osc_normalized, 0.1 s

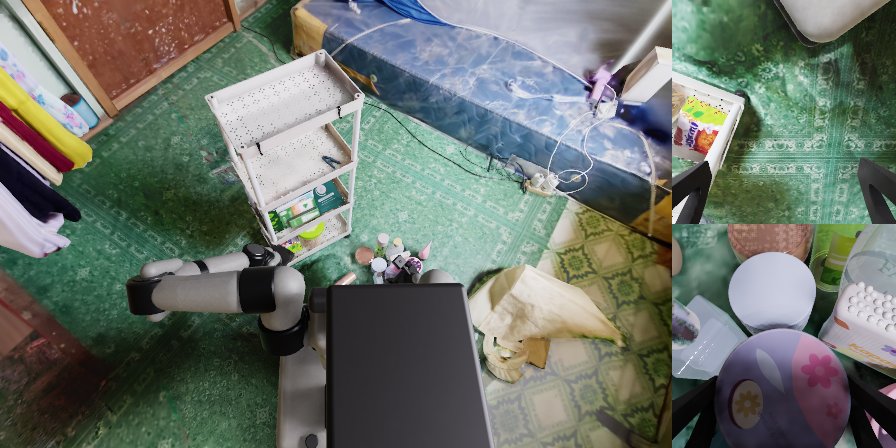R 343 -201 58, 45 50 -74, 72 -69 -3, 76. L 245 241 358, 1 3 -100, -83 55 1, 89. Camera -161 43 1494, 46 0 -89, 0 -100 0

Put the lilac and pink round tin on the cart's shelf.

[0.002, -0.012, 0.031, -0.007, -0.006, 0.006, 0.23, 0.000, 0.000, 0.000, 0.000, 0.000, 0.000, -0.98]
